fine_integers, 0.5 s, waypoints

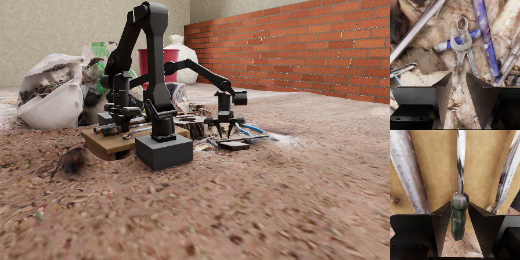R -63 -25 225, -7 -4 -100, 14 -99 3, 28. L 385 -103 132, -13 -21 -97, -73 69 -5, 26. Camera -360 -952 480, 54 80 -27, 83 -56 0
-6331,-2526,22457,30962,2179,-1069,2770,38460,-10343,13241,11529,-26961,2139,2579

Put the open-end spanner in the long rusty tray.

-6334,-2513,22497,30962,2179,-1069,5027,38434,-10362,13205,11510,-26911,2175,0
